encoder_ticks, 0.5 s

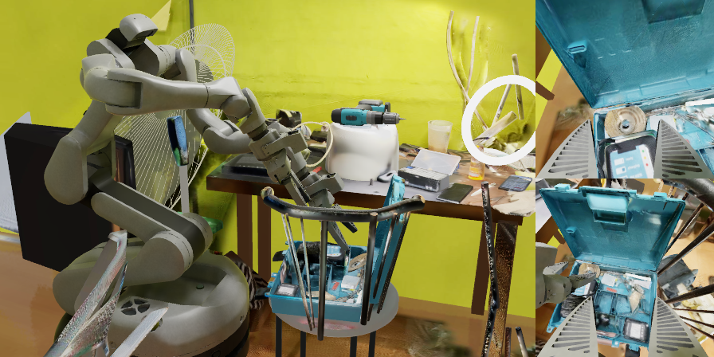R joints 48 -56 -104 -115 133 -34 -51, 592 -114 286, 51 16 -85, 30 -95 0, 95. L joints 24 0 21 -84 -44 65 49, 678 81 113, 62 5 -78, -2 -100 -8, 102. Camera 1015 -1608 932, -32 88 -34, 94 34 0
2597,1407,864,739,3556,1659,1471,95,2318,2044,2287,1090,1552,2792,2602,102

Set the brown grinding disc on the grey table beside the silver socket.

2597,1407,864,739,3556,1659,1471,96,2243,2028,2334,1244,1589,2745,2571,102
